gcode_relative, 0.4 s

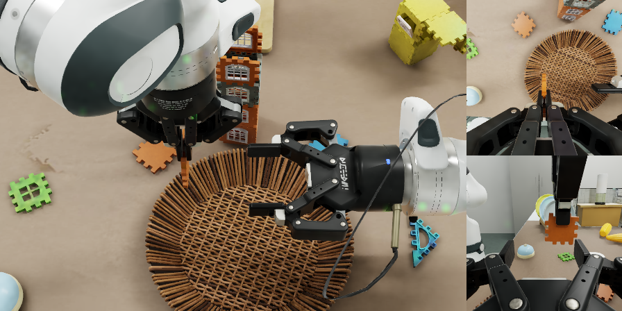R 361 -5 186, -5 100 0, 100 5 0, 72. L 386 72 207, 0 0 -100, 4 -100 0, 6. Camera -7 2 867, 50 2 -86, 4 -100 0

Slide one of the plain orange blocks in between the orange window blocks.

T1 G91 G1 X-0.8 Y-0.7 Z0.9 A0.0 B0.0 C0.0 S72.0
T2 G91 G1 X10.9 Y-7.5 Z6.8 A0.2 B0.0 C0.1 S0.2
